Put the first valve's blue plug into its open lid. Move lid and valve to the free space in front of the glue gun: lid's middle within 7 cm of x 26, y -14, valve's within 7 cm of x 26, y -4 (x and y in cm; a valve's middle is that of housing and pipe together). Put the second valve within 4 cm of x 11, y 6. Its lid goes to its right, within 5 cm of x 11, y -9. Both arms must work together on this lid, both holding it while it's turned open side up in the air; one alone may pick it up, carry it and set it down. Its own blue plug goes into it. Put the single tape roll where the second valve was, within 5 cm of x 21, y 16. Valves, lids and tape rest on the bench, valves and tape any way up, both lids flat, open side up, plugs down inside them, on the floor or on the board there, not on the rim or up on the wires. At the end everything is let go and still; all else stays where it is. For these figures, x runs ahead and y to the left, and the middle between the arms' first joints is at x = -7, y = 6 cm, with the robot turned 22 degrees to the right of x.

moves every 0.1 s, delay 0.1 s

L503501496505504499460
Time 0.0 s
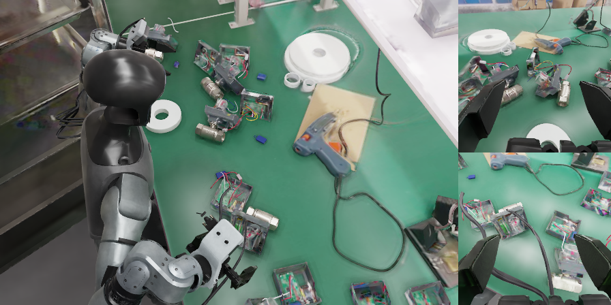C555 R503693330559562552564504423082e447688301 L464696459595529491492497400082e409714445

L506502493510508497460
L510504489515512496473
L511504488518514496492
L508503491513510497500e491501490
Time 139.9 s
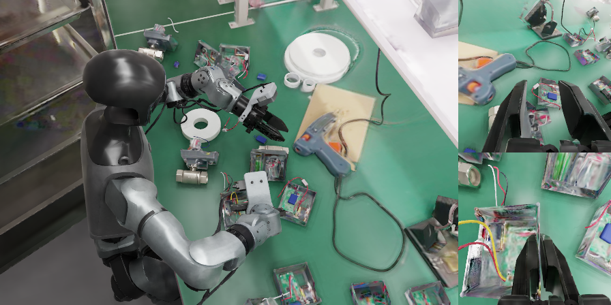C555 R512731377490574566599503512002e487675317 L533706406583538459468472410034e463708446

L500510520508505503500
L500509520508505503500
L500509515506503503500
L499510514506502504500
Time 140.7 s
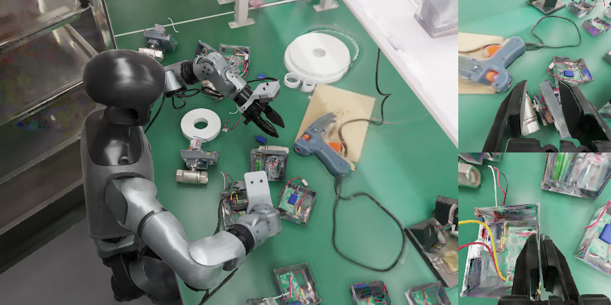C555 R512731377490574567599503512002e487675317 L531713415572552453455484412034e461701451

L497510517507502504500
L496510517507502504500
L496511518507501505500
L496511517507501505500
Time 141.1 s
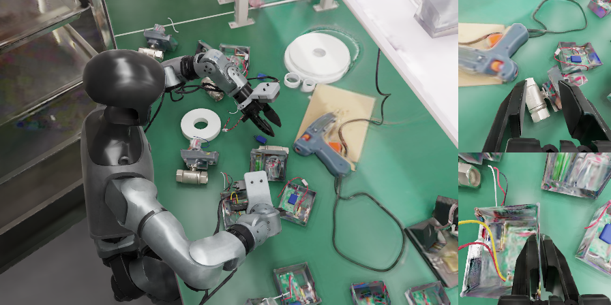C555 R512731377490574567599503512002e487675317 L529717418566559454450488414034e460698453

L496510517507501505500
L495510518507501505500
L494510518506500506500
L494510518507500506500
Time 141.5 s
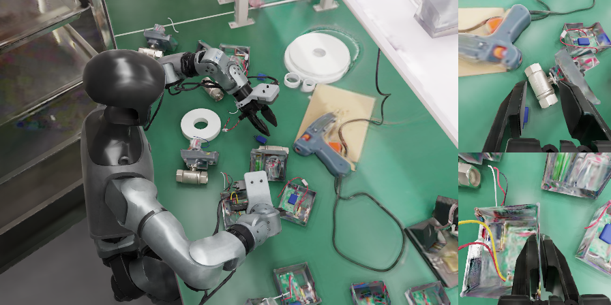C555 R512731377490574567599503512002e487675317 L527722422560567456447492415034e460696454

L494510518507499506500
L494510517507499505500
L496507514505499503500
L496505513504499503500
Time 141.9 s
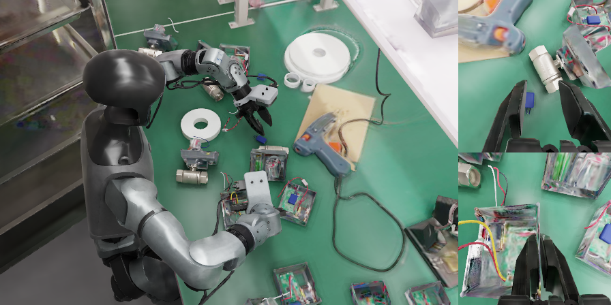C555 R512731377490574567599503512002e487675317 L524726426553575460445494416034e460694455

L497504513504499503500
L497505514505498503500
L496506514505498503500
L496504513504498503500
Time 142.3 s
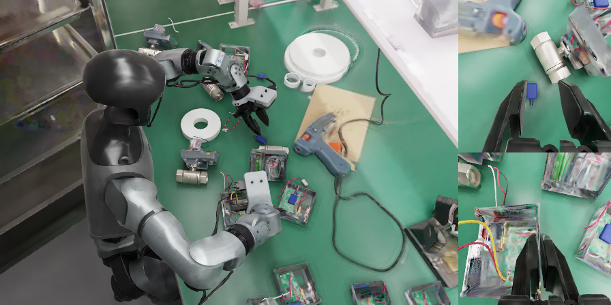C555 R512731377490574567599503512002e487675317 L522729428549579463444496417034e459693455

L497502512504498502500
L498502511503498502500
L499502511503498502500
L499501511503498501500
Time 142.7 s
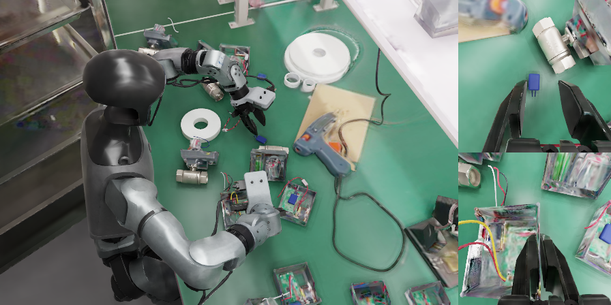C555 R512731377490574567599503512002e487675317 L520731430545582465443496418034e459692455

L499501511503497501500
L499501510503497501500
L500501509502497501500
L501500509502498500500
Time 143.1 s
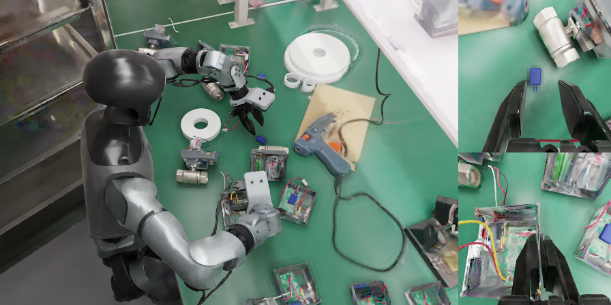C555 R512731377490574567599503512002e487675317 L519732431543585468443497418034e459692455

L500500509
L501499509502498500500
L501499510502497500500
L500500509502498501500
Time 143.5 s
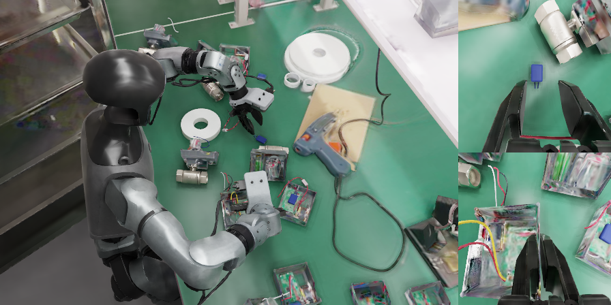C555 R512731377490574567599503512002e487675317 L518733432541586469443498418034e459691456

L500500508502498500500
L500500509502497500500
L500500509502497500500
L500501510502497501500
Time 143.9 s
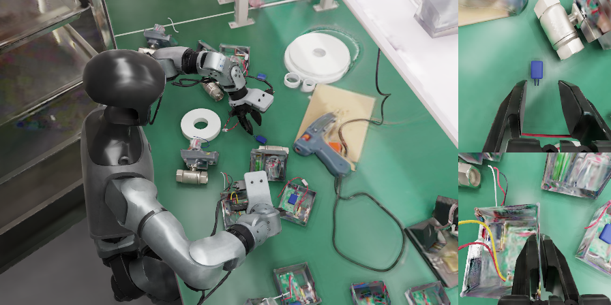C555 R512731377490574567599503512002e487675317 L517734433540587470442498418034e459691455

L501500509502497500500
L502498508501497499500
L502497507501497499500
L503497507501497499500
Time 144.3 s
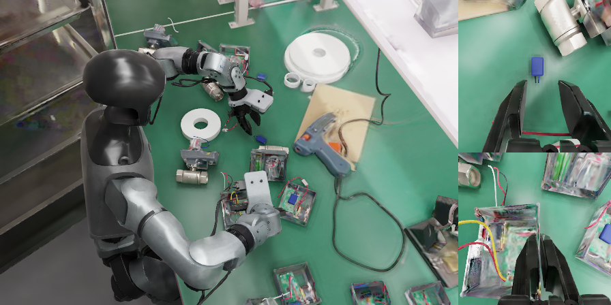C555 R512731377490574567599503512002e487675317 L516735433538588471442498419034e459691455

L503497508501497499500
L503497507501497498500
L503497506
L503496506500497498500
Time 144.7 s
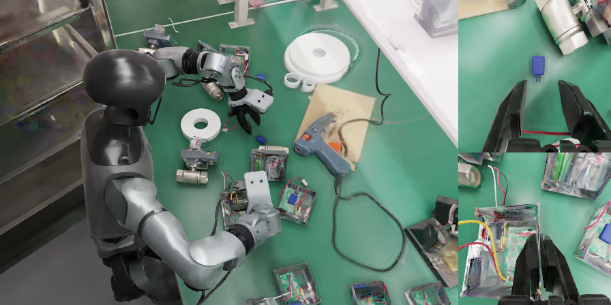C555 R512731377490574567599503512002e487675317 L516735434538588472442499418034e459691455

L502497506
L502497505
L502497505
L502497505
L502497505
L502497505
L502497505
L502497505
L502497505
L502498504
